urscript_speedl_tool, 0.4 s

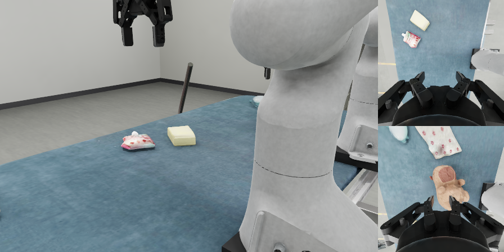R 293 155 1031, 0 100 0, 75 0 -66, 43. L -93 30 626, 2 100 -1, 76 -2 -65, 85. Camera 346, 0 31 95, 100 0 0

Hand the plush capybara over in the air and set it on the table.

speedl(in_tool([0.028, 0.004, 0.068, 0.00, 0.00, 0.00]), a=5) # right
rq_move(125) # right
speedl(in_tool([0.000, 0.000, 0.000, 0.00, 0.00, 0.00]), a=5) # left
rq_move(0) # left
